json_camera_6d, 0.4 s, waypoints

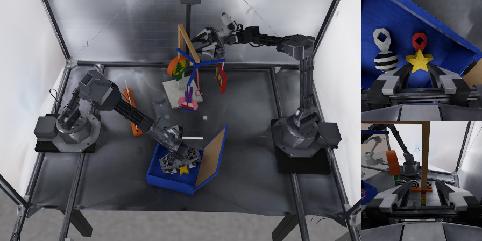R 62 -314 1367, -95 24 -19, -30 -81 51, 50. L 10 192 1289, 14 54 83, 96 -29 3, 32. Camera 1206, 0 -57 -82
{"right": {"position": [0.062, -0.314, 1.367], "rotation": [0.028, -0.538, -0.842, -0.304, -0.807, 0.506], "gripper": 0.050}, "left": {"position": [0.010, 0.192, 1.289], "rotation": [-0.254, -0.790, 0.558, 0.957, -0.289, 0.026], "gripper": 0.032}}

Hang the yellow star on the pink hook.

{"right": {"position": [0.062, -0.314, 1.367], "rotation": [0.028, -0.539, -0.842, -0.304, -0.807, 0.506], "gripper": 0.050}, "left": {"position": [0.002, 0.186, 1.283], "rotation": [-0.254, -0.803, 0.540, 0.960, -0.276, 0.041], "gripper": 0.000}}
